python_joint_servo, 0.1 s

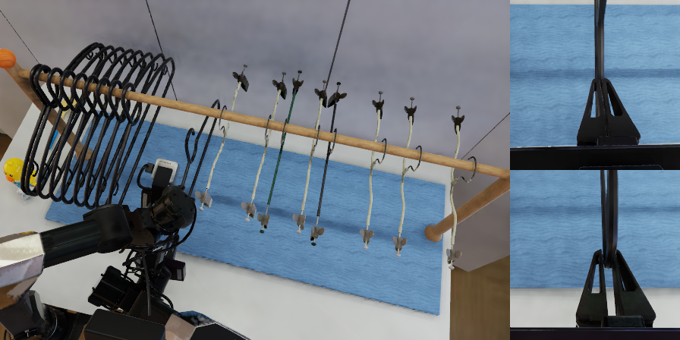R joints 77 128 -90 24 -63 60, 242 68 87, 92 0 -40, 0 -100 0, 11. L joints -52 109 -92 36 36 -40, 334 68 167, 75 0 -66, 0 -100 0, 3. Camera 51 -167 982, 41 10 -91, 24 -97 0
right.servo_j([1.351, 2.242, -1.567, 0.411, -1.095, 1.041])
right.gripper.move(0.011)
left.servo_j([-0.901, 1.901, -1.601, 0.637, 0.631, -0.694])
left.gripper.move(0.003)

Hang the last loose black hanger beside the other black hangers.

right.servo_j([1.351, 2.246, -1.571, 0.412, -1.095, 1.042])
right.gripper.move(0.028)
left.servo_j([-0.901, 1.902, -1.601, 0.639, 0.637, -0.695])
left.gripper.move(0.000)
